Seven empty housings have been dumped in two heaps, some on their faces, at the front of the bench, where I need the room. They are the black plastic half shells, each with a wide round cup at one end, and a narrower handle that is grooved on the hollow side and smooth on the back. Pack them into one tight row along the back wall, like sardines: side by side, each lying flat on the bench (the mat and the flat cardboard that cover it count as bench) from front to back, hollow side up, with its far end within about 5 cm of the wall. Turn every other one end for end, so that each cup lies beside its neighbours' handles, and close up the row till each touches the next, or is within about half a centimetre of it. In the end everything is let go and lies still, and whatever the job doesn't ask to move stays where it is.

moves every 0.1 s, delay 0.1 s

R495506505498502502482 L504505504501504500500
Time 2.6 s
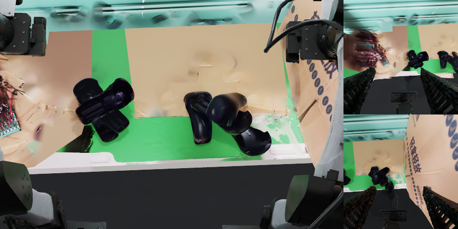C560 R566658377503587549600498497094 L429660382503588547600498497094

R491511510495504504482 L508510508501507501500
R485521517492507506490 L514518513503512502500
R479527523489510507500 L520521517505517502500
R482523519491510506500 L519515515506516502500
R483524518491513505500 L521511515509517502500
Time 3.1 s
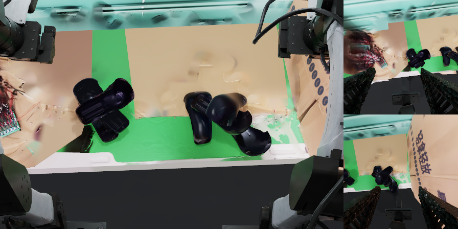C560 R561665382499592540600504494076 L432668385506590543599499488094

R484524518491515504500 L524510516511519502500
R482525519490514504500 L525513514510520501500
R484531520489515503500 L527516514510521501500
R486532520489516503500 L529518514511522501500
R489525517491515502500 L528514511511520501500
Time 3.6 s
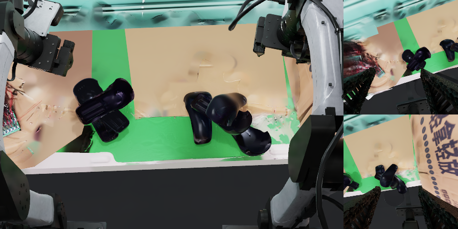C560 R553677388497597524598508479076 L439679388513589544595502468094

R488528515490515502500 L529514509512521501500
R488530515489516502500 L530515509513522501500
R489524513491514502500 L527512507512520500500
R486527511490514502500 L529514505512521500500
R483528509489514503500 L530516504513522500500
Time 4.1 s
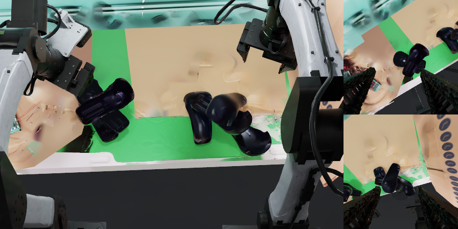C560 R549691393497600508593506463076 L448691389521587545585506448094

R483524508490512503500 L529513502512520500500
R480528506489513503500 L529514500513520500500
R479528503489513503500 L529512500514520499500
R478526502489513503500 L528512498513520499500
R481525500490510503500 L525507501511517499500
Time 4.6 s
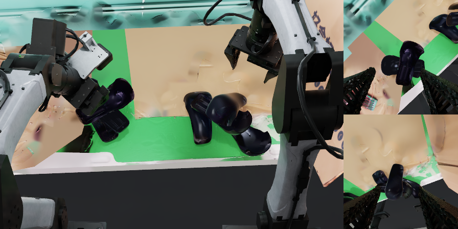C560 R544703395495600495586501450076 L457702386530584545571512431094

R486522499491508502500 L522500505511514499500
R490518498493506501500 L520498505510511498500
R491516496493504500500 L517499504508510498500
R492515494493503500500 L515499502506508498500
R492515493492502500500 L514498502506507498500
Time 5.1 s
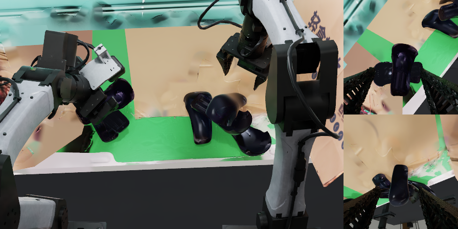C560 R541710397493599488582499443076 L462706386535581547562517424094

R493515492492502500500 L514499501505507498500
R494515491492502500500 L513501501504507498500
R494514491492502500500 L512500501504507498500
R494513491493502500500 L512500501503506498500
R494512490493501500500 L510501500502505498500
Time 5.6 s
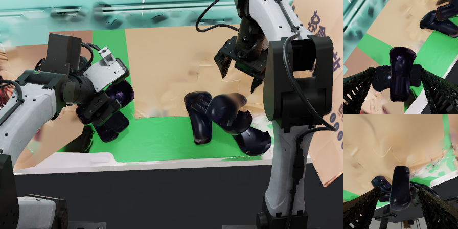C560 R540714397493599486581497442076 L464707387537580548559520422094

R494509490493501500500 L509500499502505498500
R495507490494501500500 L508501499501504498500
R495507490494501500500 L508500499501504498500
R496506490494500500500 L508499499501504498500
R496506490494500500500 L507499499501504498500
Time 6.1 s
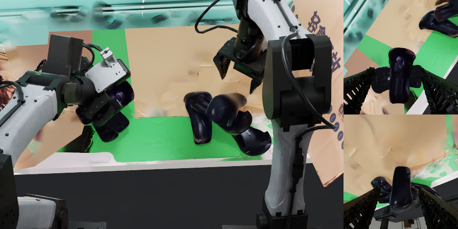C560 R540715397493599485581497441076 L465707387537579549558521421094

R496505490494500500500 L506500499500503498500
R498504490495501500500 L504500499
R500501492496501500500 L503501500
R501499493497500500500 L501500500
R501498495
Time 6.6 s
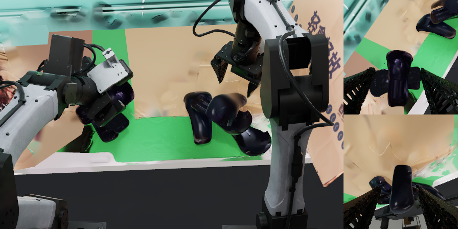C560 R538717396493598482581495441076 L467707387540578548556520420094

R501498496
R501498497
hold
hold
hold
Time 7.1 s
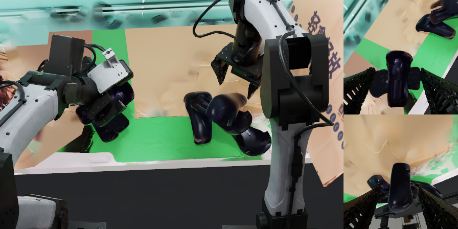C560 R538717394493598480581494441076 L467707387541578547556520419094

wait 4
R500507499 L503506504
R499513498500500500500 L506511507
R499518497 L509514510
R497517503 L509513510
R496515507505500500500 L506511509
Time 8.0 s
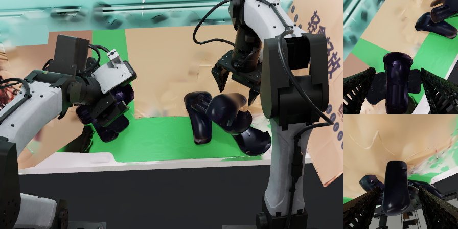C560 R539720390493597475581490442076 L469711388541579545554519418094

R496512510506500500500 L504508509502498500500
R496511510506500500500 L502508508502497501500
R496511509505500500500 L502508508502497501500
R496511509505501500500 L502509507501497501500
R496511509505501500500 L501508507501497501500
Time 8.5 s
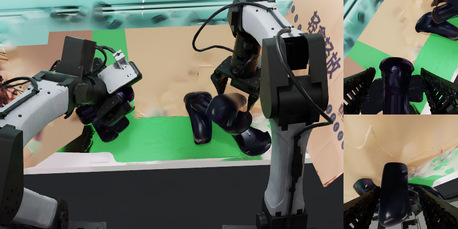C560 R539724389494597475581490442076 L472713390543578546553519417094

R496509509505501500500 L500506505501496501500
R496506509505501500500 L498504504501496501500
R496505510505501500500 L497503503501496501500
R497504509505501500500 L497503502501497502500
R497504509504501500500 L497504502500497502500
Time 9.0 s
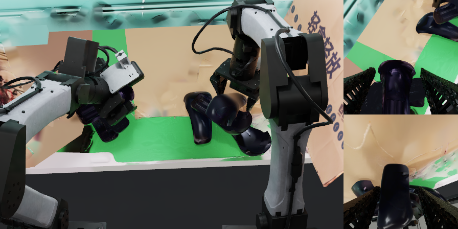C560 R538725389494597475581491442076 L472714391543577546553520418094

R497504509504501500500 L496504502500497502500
R497502508504500500500 L497503501500497501500
R498502506 L498502500
R500501503
hold
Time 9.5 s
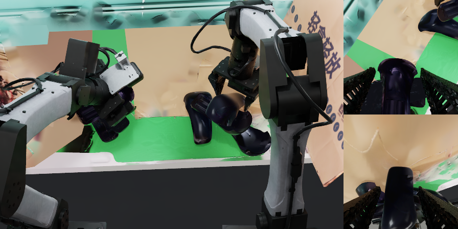C560 R537726391493598479581493442076 L472716392541578547555520419094

hold
hold
hold
R501500500500500500460 L500499500500500500460
R500500499500500500460 L500499500500500500460
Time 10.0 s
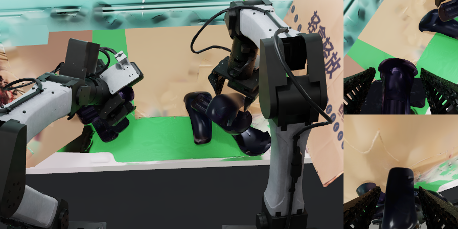C560 R537726392493598479581493442067 L471716392540578548556520419085

R500500500500500500475 L500499500500500500475
R500499500500500500481 L500499500500500500484
R500499500500500500481 L500499500500500500484
R500499500500500500481 L500499500500500500484
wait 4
R500493500 L500489501
R500487501 L501478501
R500475501 L501468502498495497490
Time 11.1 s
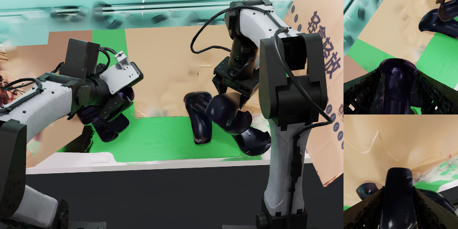C560 R537726392493598479581493441053 L471716391540579547556520419068

R500464502 L501459504497490494490
R500454502501500501490 L501465511496483493490
R500450500502500501490 L502477515494478493490
R501447500504500501490 L504490524494475494490
R501444502507500501490 L505498532495472495490
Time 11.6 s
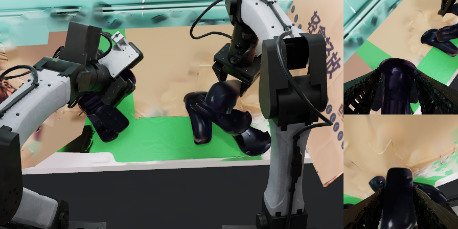C560 R537717395493598482581495441053 L473705395539577550568513428068

R504447496508500501490 L506502542497471496490
R508453489508500502490 L507499549500470496490
R508465486506500501490 L505492544504476496490
R506476488503500501490 L506490547506478496490
R506488490 L507491548506478496490
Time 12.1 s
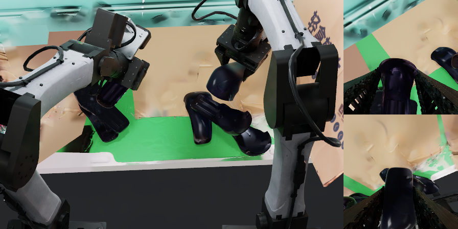C560 R536702396491599493581503441053 L477708406526580554586506450068

R506494492 L509493550505480497490
R506494492 L510497551505480497490
R506494492 L509499551505480497490
R505494493 L510502552505479497490
R502494495 L507500539505484498490
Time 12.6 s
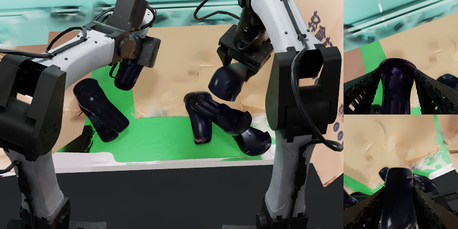C560 R538702395491599492581502441053 L482710422515579559595504470068

R500494498 L506502538505484498490
R500496499 L506504538505484498490
L508506542506483498490
L507508535504485498490
L504510527504487499490
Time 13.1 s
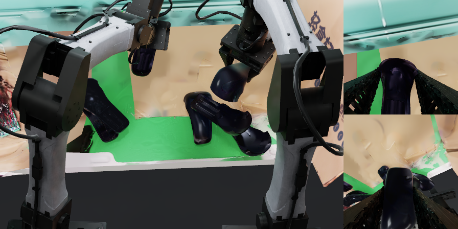C560 R538700394491599492581502441053 L486713435507577563599502487068

L502508523504489499490
L500508519504490499490
L501508517504492499490
L502506517505493499490
L502504517505494499490
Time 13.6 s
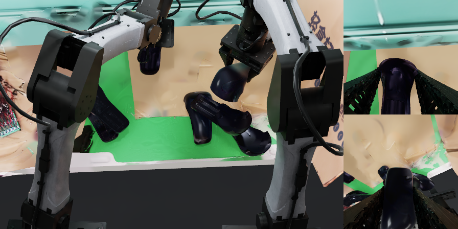C560 R538700394491599492581502441053 L488718440502577564600500497068

L503502518506494499490
L502502518505494500490
L502502517505494500490
L501501514505495500490
L500500511504496501490
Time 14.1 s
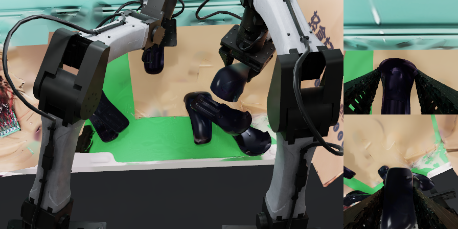C560 R538700394491599492581502441053 L489721442500576565600499502068

L499499511504497501490
L499500510503498501490
L499500510503498501490
L499500510503498501490
L499499509503498501490
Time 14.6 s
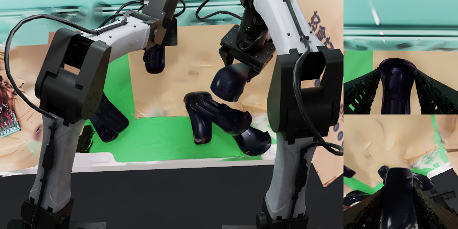C560 R538700394491599492581502441053 L489721443499575566600499503068

L499499506
L499498504
L499498502
hold
hold
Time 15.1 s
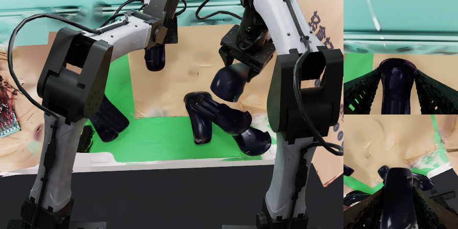C560 R538700394491599492581502441053 L489720445497573568600500505068

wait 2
L499504500
L499507500
L499510500499500500490
L499513499
L498514499498499501490
L498513499
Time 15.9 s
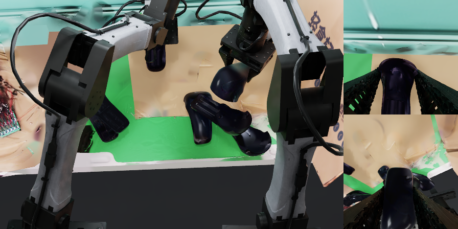C560 R538700394491599492581503441053 L489722446497573568600499505068

L498510498
L498506499
L499503499
L499502499
L499503498
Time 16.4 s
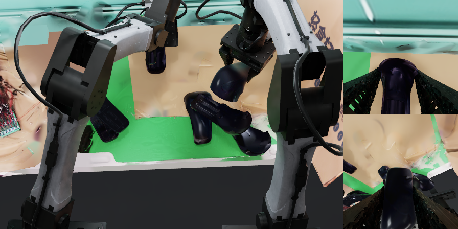C560 R538700394491599492581503441053 L489724446496574567600500506068

L498503498
L499503498
L499503498
L498503498
L499503498
L499503498
L499503498
L499503498
L499503498499500500527
L499503498499500500527
L499503498499500500520
L499503498
L499502499
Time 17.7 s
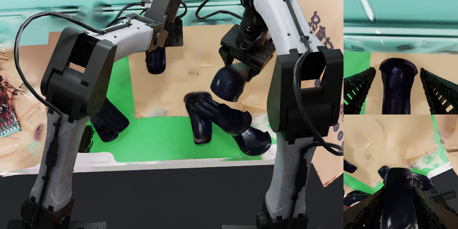C560 R538700394491599492581503441053 L489724445496574567600500506093

hold
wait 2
R496503503502501502490 L500490497
R493505507503502504490 L500480495
R488508510505502507490 L497468489499499495500
R484511511506503509490 L494455483499497491500
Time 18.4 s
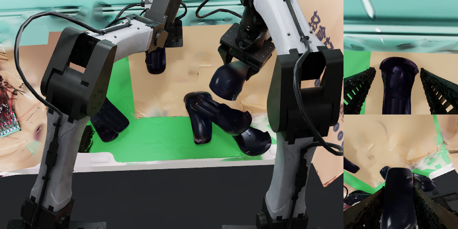C560 R537700395489599495581506441053 L489725445496575566600500506094

R485511509505504508490 L494450483500497490500
R481510511507504510490 L493444478500497484500
R477507515509505512490 L489447474499496479500
R481505511508504510490 L489463477498497482500
R479504513509504512490 L488468476497496480500
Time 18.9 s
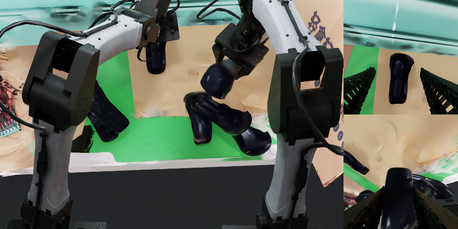C560 R532704400479598502577518439053 L486713438502575566599487512094

R476504514510504514490 L490470474497496478500
R472504514511504516490 L489474467497496474500
R469503516512504517490 L489471468498496472500
R467500516512504518490 L492468472500496470500
R465497515513503519490 L495466476501496469500
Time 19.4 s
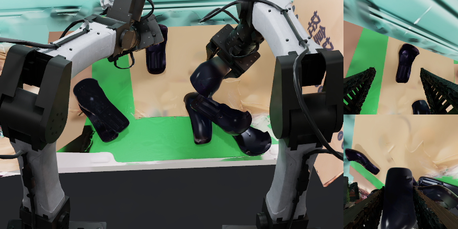C560 R526708403465593512569534436053 L478710427513578561592467523094

R463494513513502520490 L498462477501496468500
R463493511513501520490 L499456476501497468500
R463490510513501521490 L501452475501497468500
R463488508513501521490 L501450472501498469500
R462485505512501522490 L502454469500499469500
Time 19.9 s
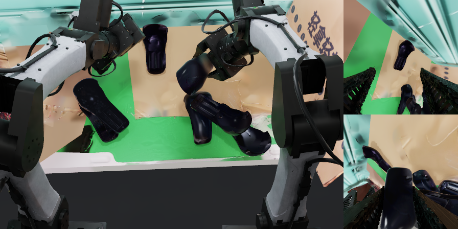C560 R517709406448582524557554438053 L473702417531573561573441534094

R462483504512500522490 L502459466499500469500
R462480503511500523490 L504465463498500469500
R463479502511499523490 L506466461498501469500
R464477500510499524490 L509465460499502469500
R465474499509498524490 L510463460499502469500
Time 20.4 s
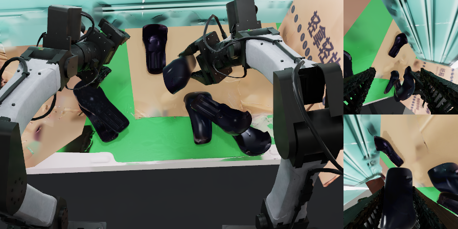C560 R507708406433567532540569440053 L470694404548563561547423543094

R465471499509497524490 L512464460499503469500
R466469498508497524490 L512465459498504470500
R473474498508496518490 L511471470500505477500
R475474496507496517490 L512472472499505479500
R477474496506496516490 L512474473500506480500
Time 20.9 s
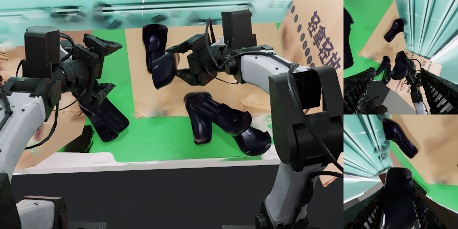C560 R499703406420549535523578442053 L471688392563550559521415549094

R477477493505495516490 L511476471499506481500
R480480493505495512490 L509477477501505485500
R482482493505495511490 L513478484502505487500
R484484492504495510490 L516481489503505489500
R485487491504495509490 L517482490503506490500
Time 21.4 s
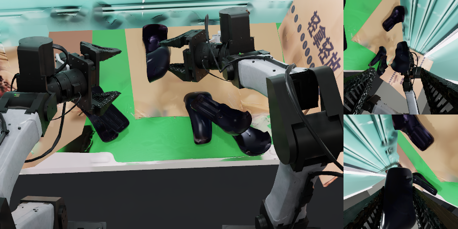C560 R495698407414537535513582444053 L472686385570542557507416553094

R486489491503495508490 L518481491504506491500
R486490491503495508490 L518480491504506491500
R486491491503495508490 L518480490504506492500
R486492490503495507490 L517481490504506492500
R487494491503495506490 L514481491505505493500
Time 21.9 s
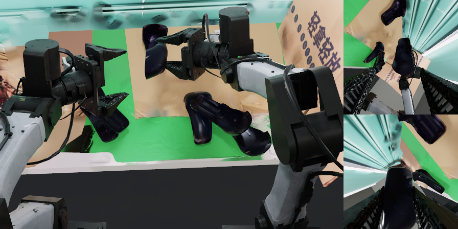C560 R493695406411531534507582444053 L476685385574538556501417556094

R489497492503496504490 L510482492505505495500
R491499492503496503490 L508482493506505496500
R491501492503496503490 L507482493506505497500
R491501492502496502490 L507483493506505497500
R492502492502496502490 L507483492506505497500
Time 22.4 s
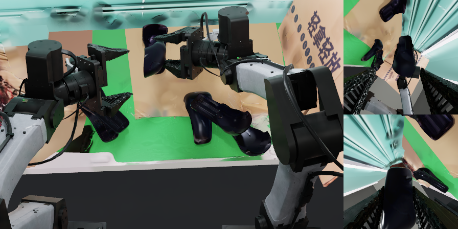C560 R491693406410528533505583445053 L478684384575536555498417556094

R493501494502497502490 L506485493505505498500
R496501497502498501490 L505490495504504498500
L503495497502502499500
L501497499
hold
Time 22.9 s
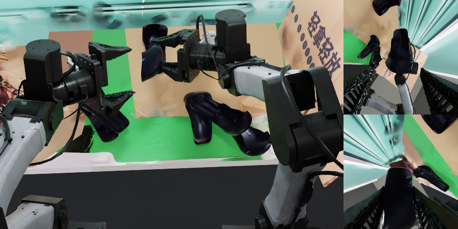C560 R490693404409526531506584446053 L479681383578532554498415552094

R500502501
R500503500
R500502500
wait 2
L506503505
L512505509501500501500
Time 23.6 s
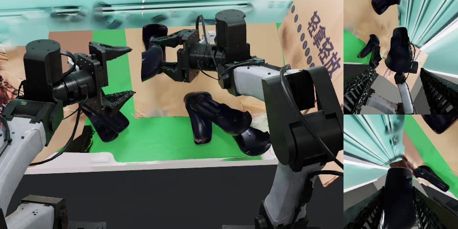C560 R489693404408526531506584446053 L480680382578531554499415552094

L515507512
L512510515500498501500
L507509516501496501500
L505507515501495501500
L504508514500495501500
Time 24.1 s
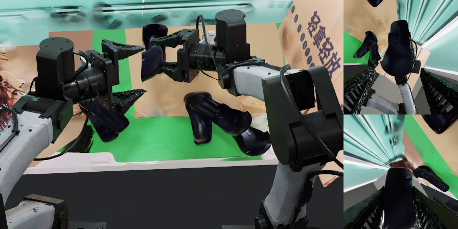C560 R489693404408526531506584447053 L486681384581530551501413550094

L504510513499496501500
L504511513499496502500
L504510512499496502500
L502508510499496501500
L499506509499496501500
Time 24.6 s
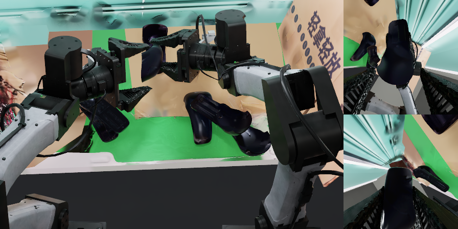C560 R489693404408526531506584447053 L488682386581529551501413549094

L498506508499496501500
L498507507498496501500
L498508507498496501500
L498508506498496502500
L498508505498497501500
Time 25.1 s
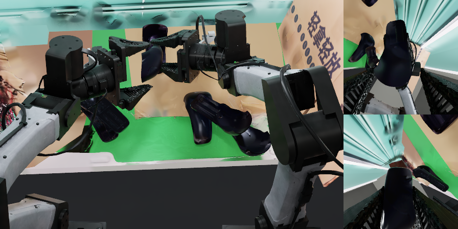C560 R489694404409526531506584446053 L489682387580529552500412548094

L498505503
L499504502
L499503500
hold
hold
